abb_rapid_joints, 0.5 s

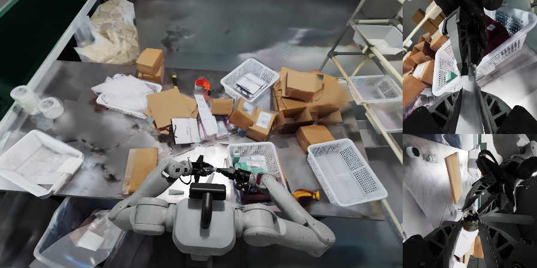R joints -105 -22 74 -116 -51 -40 -13, 316 -75 198, 27 95 -18, 6 17 98, 25. L joints 85 -51 -63 -129 14 14 -56, 324 -39 192, 27 -80 -53, -81 11 -58, 22. Camera -164 21 1305, 54 2 -84, 7 -100 2
T_ROB_R: MoveAbsJ [-105.0,-21.6,73.7,-115.8,-50.5,-40.1,-12.6], vmax, fine, tool0;
T_ROB_R: g_MoveTo 25.1;
T_ROB_L: MoveAbsJ [85.0,-51.0,-63.2,-129.2,14.4,14.1,-56.0], vmax, fine, tool0;
T_ROB_L: g_MoveTo 21.7;

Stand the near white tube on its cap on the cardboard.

T_ROB_R: MoveAbsJ [-101.8,-22.2,70.3,-115.7,-50.4,-39.1,-11.5], vmax, fine, tool0;
T_ROB_R: g_MoveTo 0.0;
T_ROB_L: MoveAbsJ [85.1,-51.1,-63.3,-129.1,14.3,13.9,-56.0], vmax, fine, tool0;
T_ROB_L: g_MoveTo 0.1;
